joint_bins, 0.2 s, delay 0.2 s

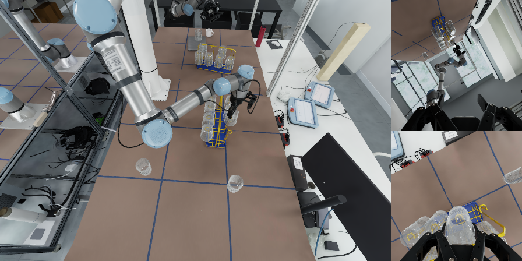R joints 67 -64 97 -101 130 59, 607 -443 223, 0 0 -100, -47 -88 0, 71. L joints -59 -110 -129 -4 -237 -19, 450 169 528, 3 -100 3, 86 4 50, 88. Camera 403 -1122 1004, -2 57 -82, 100 5 1

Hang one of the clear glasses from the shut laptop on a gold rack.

126 127 124 135 127 131 116 128 128 128 128 128 128 255
